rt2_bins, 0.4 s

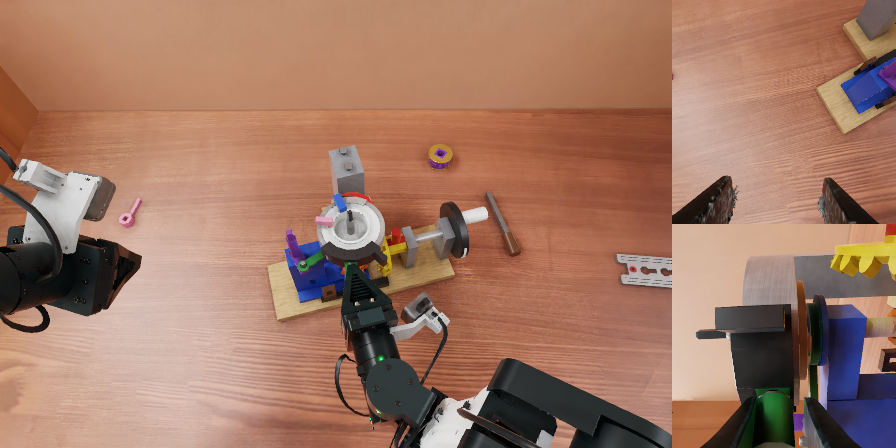R 303 33 159, 96 29 1, -1 5 -100, 23. L 257 296 310, 55 -14 -82, -24 -97 0, 42. Camera 54 8 754, 49 8 -87, 5 -100 -6

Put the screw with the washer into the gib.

0 128 134 129 129 128 104 236 128 128 128 128 128 128 136
